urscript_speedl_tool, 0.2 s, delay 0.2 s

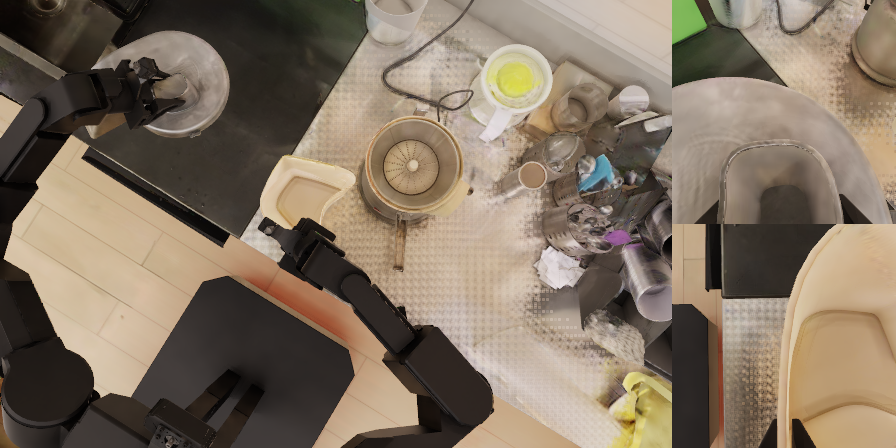R -85 1115 71, -39 86 34, 55 -8 83, 5. L -291 1016 325, 71 65 28, 37 0 -93, 43. Camera 1392, 0 100 9, 100 0 0

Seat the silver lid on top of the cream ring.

speedl(in_tool([0.027, 0.105, 0.108, 0.05, -0.02, -0.08]), a=5) # right
rq_move(255) # right
speedl(in_tool([0.000, 0.000, 0.000, 0.00, 0.00, 0.00]), a=5) # left
rq_move(255) # left
